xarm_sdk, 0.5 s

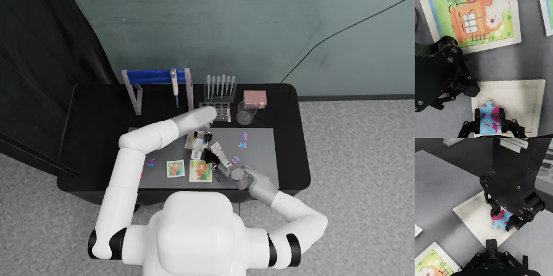R 426 -14 17, 65 60 -47, 67 -74 0, 0. L 479 3 23, 0 1 -100, 15 99 1, 28. Camera 19 -30 1186, 38 1 -93, 4 -100 1
right.set_servo_cartesian([425.7, -14.4, 16.5, -179.5, -62.1, 41.9])
right.set_gripper_position(0)
left.set_servo_cartesian([479.2, 3.3, 22.7, 179.5, 0.0, 171.6])
left.set_gripper_position(346)

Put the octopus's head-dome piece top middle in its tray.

right.set_servo_cartesian([425.8, -14.1, 16.6, -179.5, -62.1, 41.9])
left.set_servo_cartesian([479.9, 1.0, 19.7, 179.7, 0.0, 171.9])
left.set_gripper_position(264)
